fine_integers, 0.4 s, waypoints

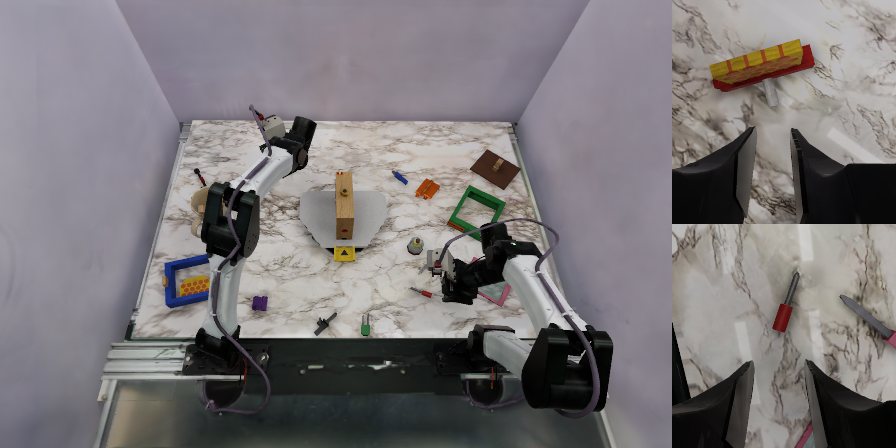R 155 -236 58, 6 61 -79, 99 -10 0, 42. L 520 209 82, 57 47 -67, 59 -80 -5, 27. Camera -162 46 951, 50 -1 -87, -1 -100 1
15528,-23563,5810,-19514,-17566,-6636,4183,52027,20908,8181,-25054,-7906,-10825,2722

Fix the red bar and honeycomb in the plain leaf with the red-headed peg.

15584,-23626,5797,-19583,-17557,-6586,4156,51639,20905,5468,-22516,-9864,-11896,2800
